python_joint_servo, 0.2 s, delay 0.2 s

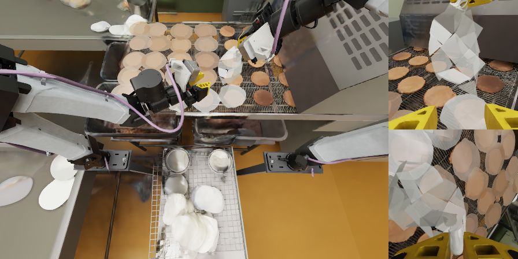R joints 31 87 89 -58 -21 -110, 292 -124 638, 26 57 -78, 45 64 63, 8. L joints -60 93 34 56 -3 0, 232 -16 566, 54 -84 -6, -84 -54 0, 35. Camera -78 11 926, 36 1 -93, 1 -100 0
right.servo_j([0.549, 1.517, 1.549, -1.009, -0.363, -1.914])
right.gripper.move(0.008)
left.servo_j([-1.049, 1.623, 0.593, 0.976, -0.047, -0.005])
left.gripper.move(0.035)

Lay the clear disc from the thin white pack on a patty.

right.servo_j([0.548, 1.509, 1.536, -0.999, -0.367, -1.915])
right.gripper.move(0.000)
left.servo_j([-1.024, 1.600, 0.621, 0.914, 0.010, 0.008])
left.gripper.move(0.036)
